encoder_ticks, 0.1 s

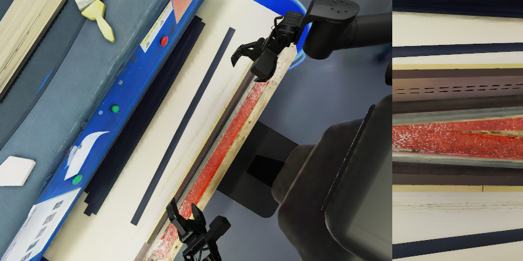R joints 35 -51 0 -138 29 29 65, 245 -250 126, 13 31 -94, 99 0 14, 95. L joints 69 31 21 -134 -46 -7 -26, 203 277 120, 57 -31 -76, -80 -1 -60, 95. Camera 268 57 861, 3 -4 -100, -85 -52 0
2444,1464,2049,479,2374,2383,2790,95,2834,2401,2282,523,1520,1965,1752,95

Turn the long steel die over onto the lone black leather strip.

2418,1457,2075,523,2359,2369,2808,55,2819,2401,2266,545,1500,1958,1789,95
